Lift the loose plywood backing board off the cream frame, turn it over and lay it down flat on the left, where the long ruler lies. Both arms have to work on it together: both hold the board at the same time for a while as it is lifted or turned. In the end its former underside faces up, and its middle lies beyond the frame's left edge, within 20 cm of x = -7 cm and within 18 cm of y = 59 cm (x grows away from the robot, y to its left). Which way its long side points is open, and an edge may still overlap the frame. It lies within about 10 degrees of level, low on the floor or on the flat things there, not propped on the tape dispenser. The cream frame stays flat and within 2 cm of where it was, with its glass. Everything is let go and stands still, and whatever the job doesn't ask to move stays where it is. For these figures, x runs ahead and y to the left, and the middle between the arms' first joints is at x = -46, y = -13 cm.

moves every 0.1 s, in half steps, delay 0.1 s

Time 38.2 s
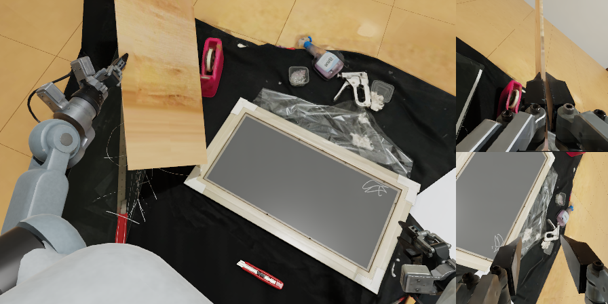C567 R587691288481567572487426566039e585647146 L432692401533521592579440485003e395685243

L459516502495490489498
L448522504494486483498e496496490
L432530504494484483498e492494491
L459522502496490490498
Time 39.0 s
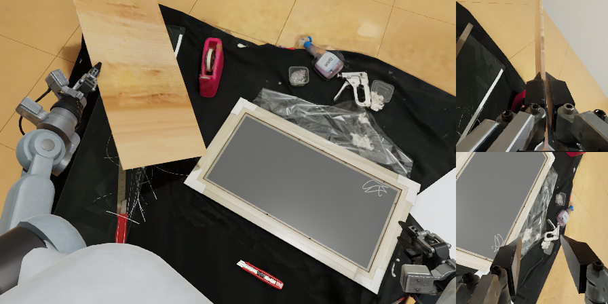C567 R587691288481567572487426566039e585647146 L412702401520524595567426504003e394684239

L467532499497488492498
L460544496495484489498
L452554494494480487498e502500496
L468532498497486492498e486492500
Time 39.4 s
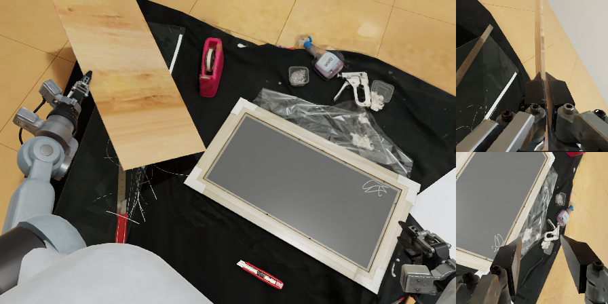C567 R587691288481567572487426566039e585647146 L403711401511526596561422514003e396685238

L479538497497488495498
L474550495496484490498
L468564494495480489498
L481542495496488493498e490496504
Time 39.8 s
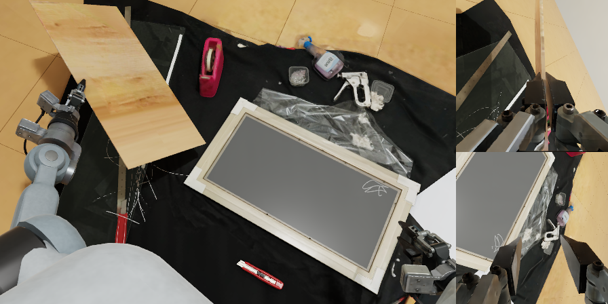C567 R587691288481567572487426566039e585647146 L396720400500528596555420523003e397685238

L486542497496488493498e483492506
L480554494497484495498
L479570489493480493498
L490546495495488496498
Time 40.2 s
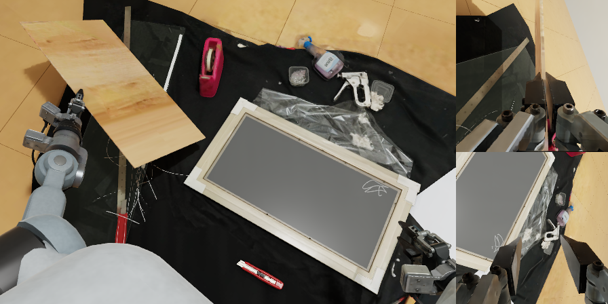C567 R587691288481567572487426566039e585647146 L391731398490532594548419533003e398686239

L491542496497488495498e493500511
L484554493496482493498e495500515
L486566490494484494498
L486568490496482493498
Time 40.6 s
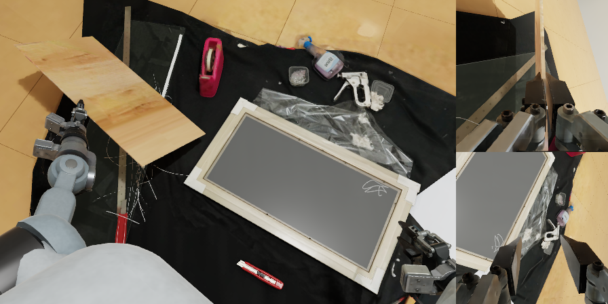C567 R587691288481567572487426566039e585647146 L387741396480536591541418541003e400687241

L485568491496480493498
L494546494497488495498e495502519
L500534500e477492516
L501534502
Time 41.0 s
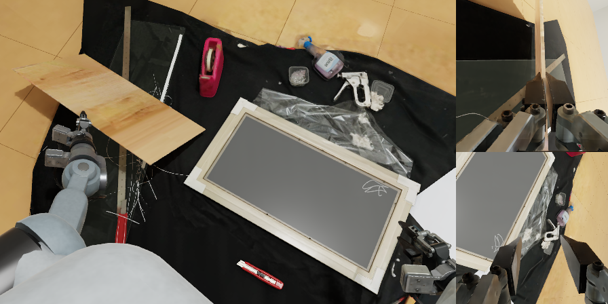C567 R587691288481567572487426566039e585647146 L384753394472539588533418547003e403690244

L494546490
L489544483
L487560475e488496507
L484576470e488498512
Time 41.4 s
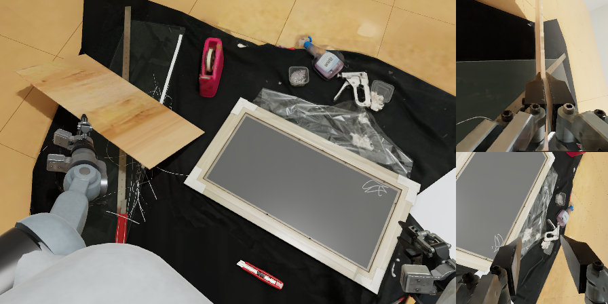C567 R587691288481567572487426566039e585647146 L383758394473537589533417545004e402690246

L484590467493502500514
L488594470493500500506
L493566481
L496560490499500498504
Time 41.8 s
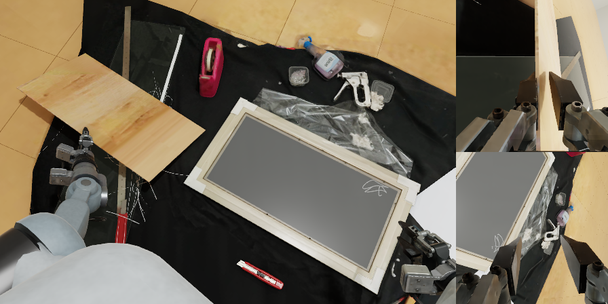C567 R587691288481567572487426566039e585647146 L380774388472539588533418547012e403690249

L497570492
L497558492
L499552494498500501505e506506536
L500554500e511506548
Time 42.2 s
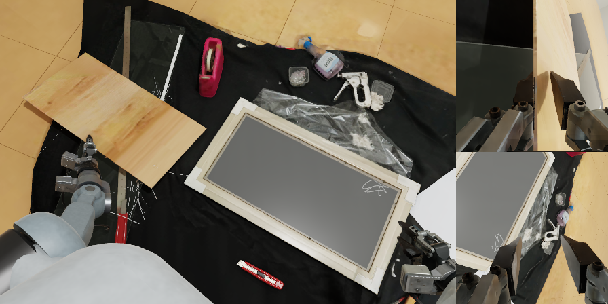C567 R587691288481567572487426566039e585647146 L379785387473539588532418547016e407693255

L503550501
L504538500
L495518491
L487508480
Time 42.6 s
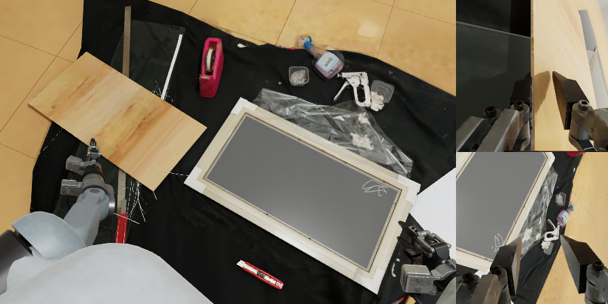C567 R587691288481567572487426566039e585647146 L380792387472539588533418547020e408694262

L475502464
L468498452
L472474454499500498521
L476452461499500498521
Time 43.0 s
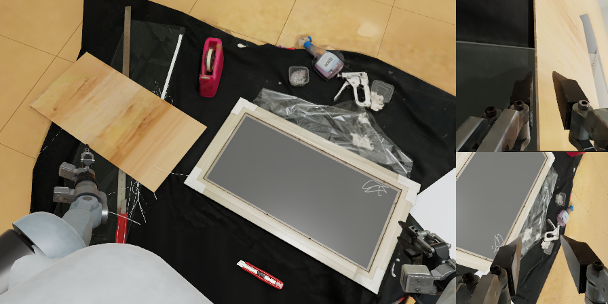C567 R587691288481567572487426566039e585647146 L373791379472540587533418548026e405692256

L488458481502500499514
L496454490
L501448490e461472460
L496444490e456470464
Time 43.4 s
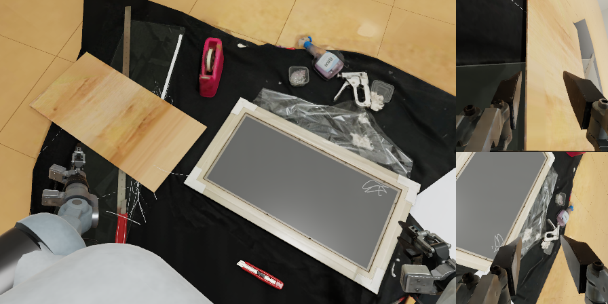C567 R587691288481567572487426566039e585647146 L371782376472540587532418548040e400689247

L504456495
L506464499
L502472499
L502478499
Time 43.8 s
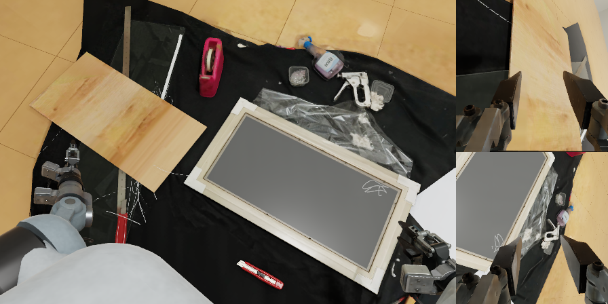C567 R587691288481567572487426566039e585647146 L371774375472540588532418547040e394684241

L501484497
L501486497e476484499
L500488496e474482500
L503488498
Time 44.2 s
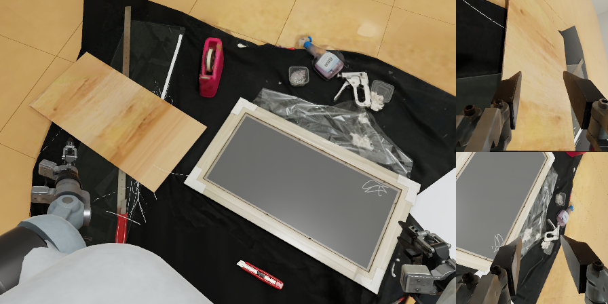C567 R587691288481567572487426566039e585647146 L370770375472539588532418547040e391682239

L503490498
L502494499
hold
hold
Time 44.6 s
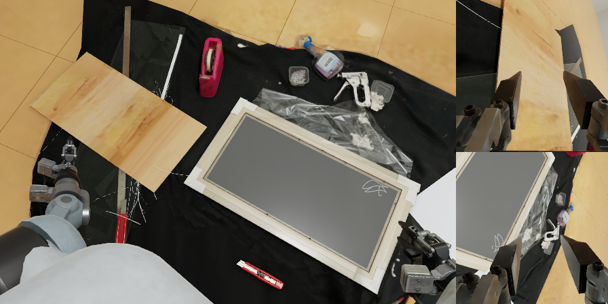C567 R587691288481567572487426566039e585647146 L371768375472539588532418547040e389680239

hold
hold
hold
hold
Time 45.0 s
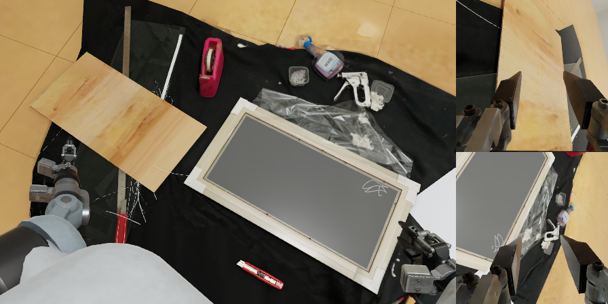C567 R587691288481567572487426566039e585647146 L371768375472539588532418547040e389680239

hold
hold
hold
hold
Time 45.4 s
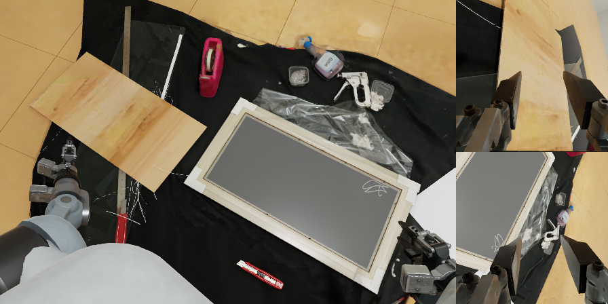C567 R587691288481567572487426566039e585647146 L371768375472540588532418547040e389680239

hold
hold
hold
hold
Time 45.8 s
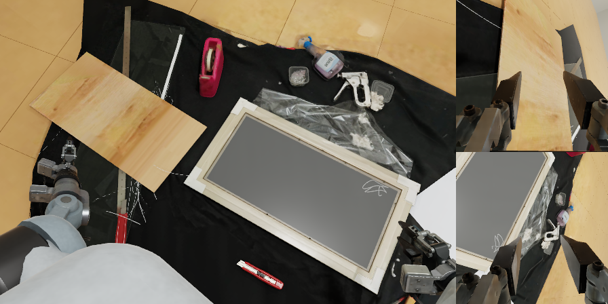C567 R587691288481567572487426566039e585647146 L371768375472540588532418547040e389680239

done
